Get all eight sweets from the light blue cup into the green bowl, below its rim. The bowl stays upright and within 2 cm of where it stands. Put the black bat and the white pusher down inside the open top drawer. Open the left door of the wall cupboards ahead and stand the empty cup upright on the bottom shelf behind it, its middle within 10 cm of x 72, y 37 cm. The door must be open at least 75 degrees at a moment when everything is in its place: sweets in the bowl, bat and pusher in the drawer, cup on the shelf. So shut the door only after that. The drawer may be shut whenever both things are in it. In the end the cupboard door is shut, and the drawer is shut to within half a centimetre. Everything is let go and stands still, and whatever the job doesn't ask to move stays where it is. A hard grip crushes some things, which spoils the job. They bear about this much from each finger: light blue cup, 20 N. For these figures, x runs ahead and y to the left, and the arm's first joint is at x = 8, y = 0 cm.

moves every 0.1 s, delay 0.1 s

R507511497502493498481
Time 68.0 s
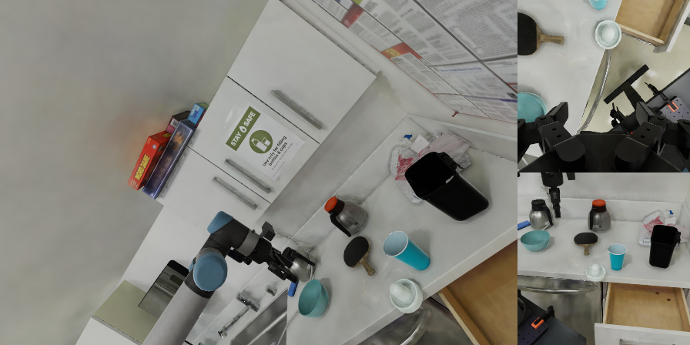C505 R435585423500600501508501400085

R514522495503485496481
R522536492506476493482
R525541491506472492500
R530549488508467491500
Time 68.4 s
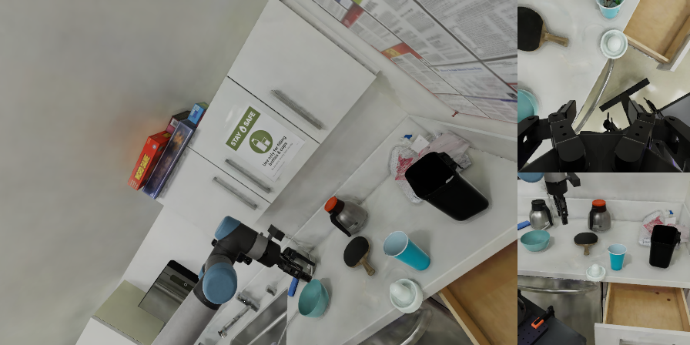C505 R441593421505600506529505404066

R532552487508464490500
R533556487509463490500
R533556488508463490500
R532557488508464490500
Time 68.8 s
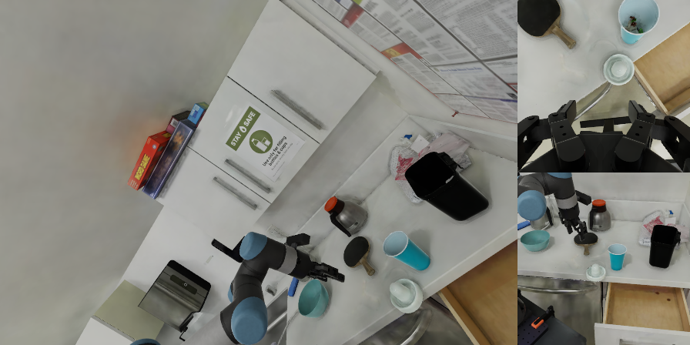C505 R453612416512597521569507428066

R531556489508465490500
R526556494507471492500
R523555498506476494500
R516551504504484497500
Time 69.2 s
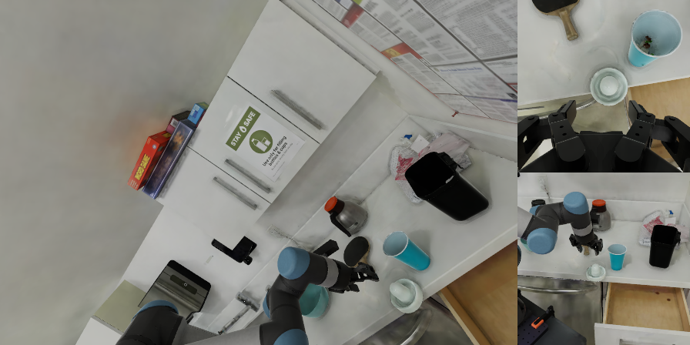C505 R465631413512593535593502462066

R512547506503489498500
R506539509501495499500
R503534510
R499519508
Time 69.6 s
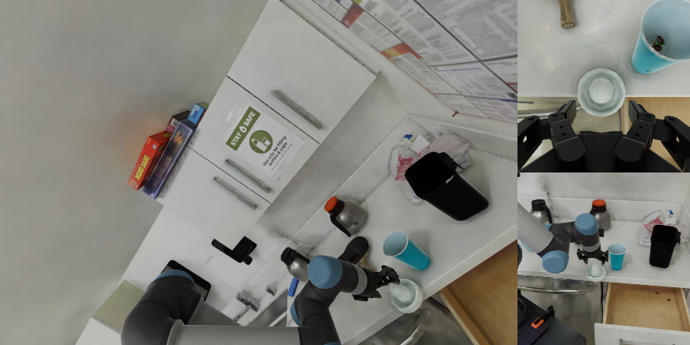C505 R470647415511591539597499475066

R498509504
R497502500
R497502500
R497502500
R497501500
R498501500
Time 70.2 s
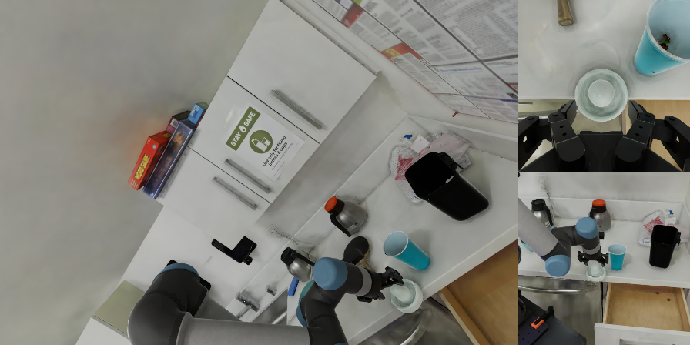C505 R470651417511591539597499475066

hold
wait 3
R500505503
R501511505
R502519509
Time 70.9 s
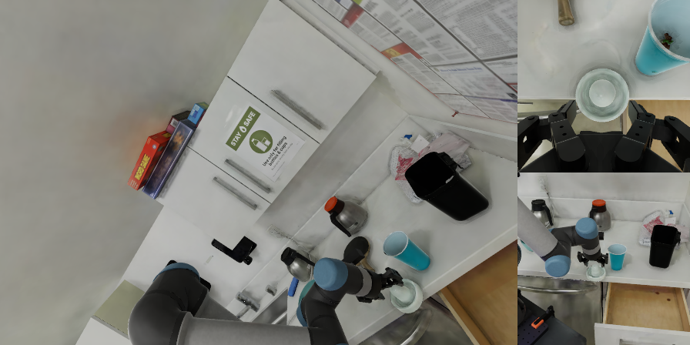C505 R470652417511591539597500475066

R503522510
R502523511
R502522509
R502517507
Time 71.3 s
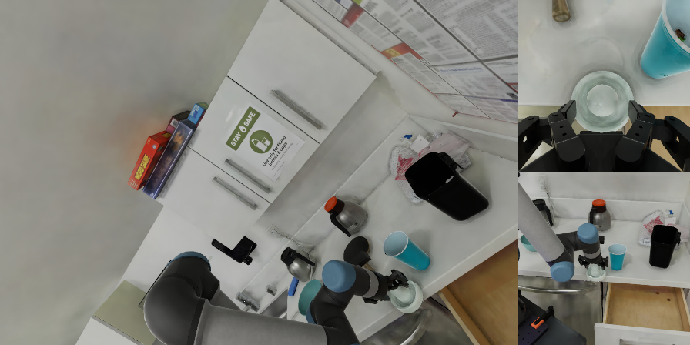C505 R470659421510591539597500475066

R502512505
R502506503
R502503502
R501499501500500500460
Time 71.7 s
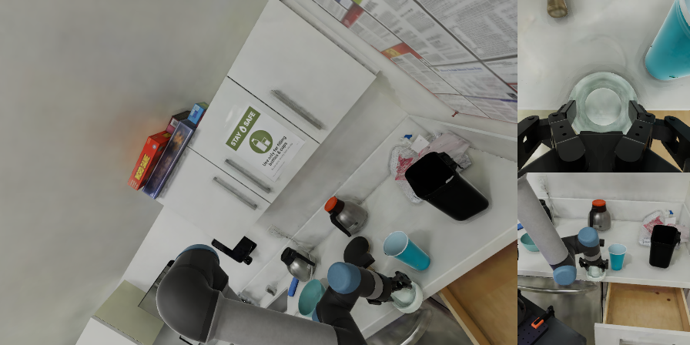C505 R471663422510591539597500475066

R501498500500500500460
R501496500500500500460
R502496500500500500460
R502492500500500500460
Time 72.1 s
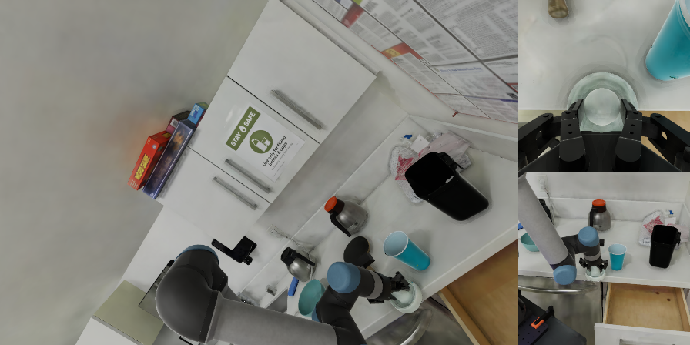C505 R470663422510591540597500475045

R502492500500500500460
R501487499500500499460
R502485498
R501477495
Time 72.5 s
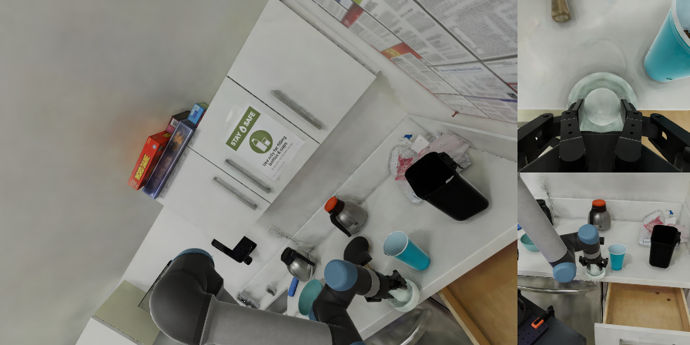C505 R470660422510591540597500475045

R500473493
R500471491
R501474491
R501484494
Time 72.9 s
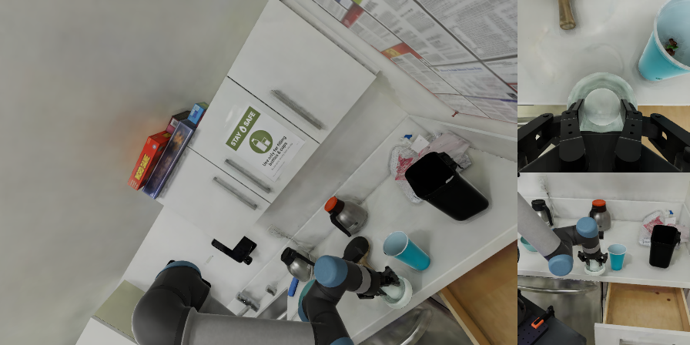C505 R469651420510591539597500475045

R502492498
R502498500
R502498500
R502499500
R502499500
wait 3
R512500490
R523500480
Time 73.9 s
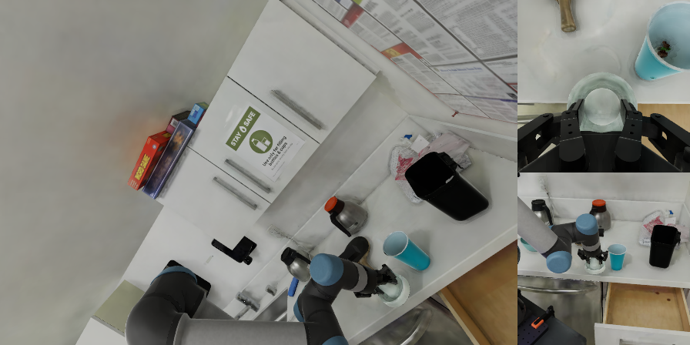C505 R470648419510591540597500475045

R537500468
R542501463
R547508459
R547515460
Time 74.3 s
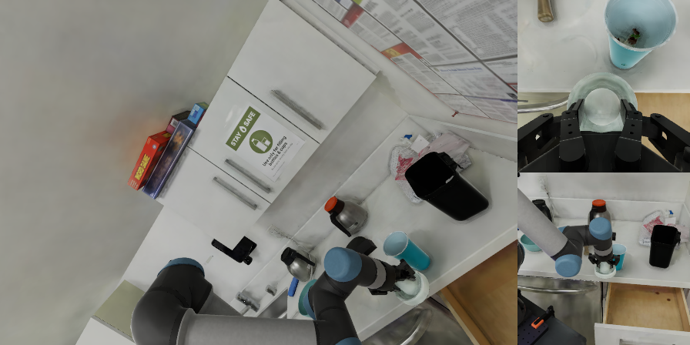C505 R483648407511591539597499475045

R543528464
R538536468
R528548476
R521554482
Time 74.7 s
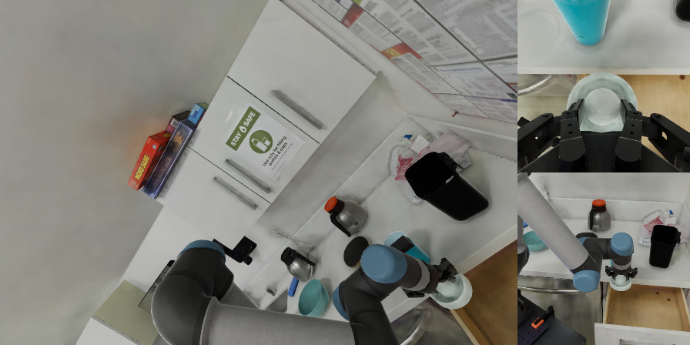C505 R499658394511591539597499475045

R511560491
R506560495
R502557501
R501553504
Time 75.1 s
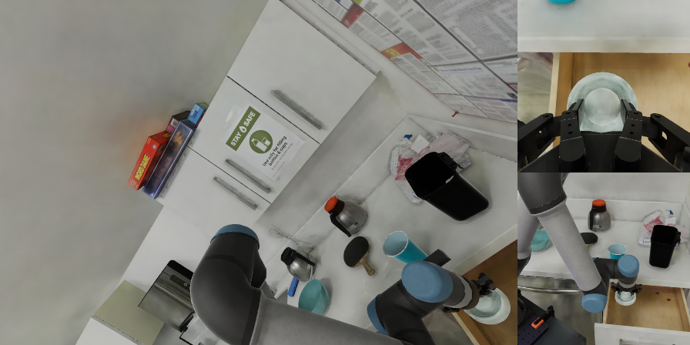C505 R503679391511591539597500475045

R502544511
R503538516
R504528520
R503524520
